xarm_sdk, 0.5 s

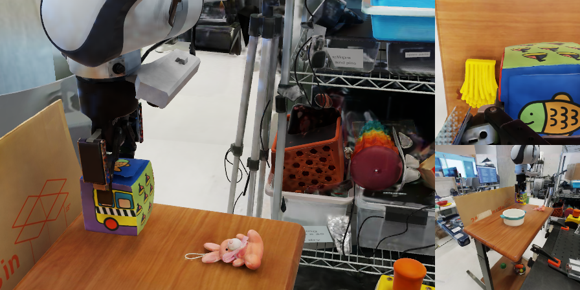R 645 -219 95, -1 -1 -100, -8 100 -1, 72. Camera 294 422 502, 28 -86 -43, -95 -31 0
arm.set_servo_cartesian([645.5, -219.0, 95.5, -179.7, -0.5, -175.6])
arm.set_gripper_position(700)

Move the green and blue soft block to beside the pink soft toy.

arm.set_servo_cartesian([595.8, -277.1, 100.2, -180.1, -0.2, -168.6])
arm.set_gripper_position(307)
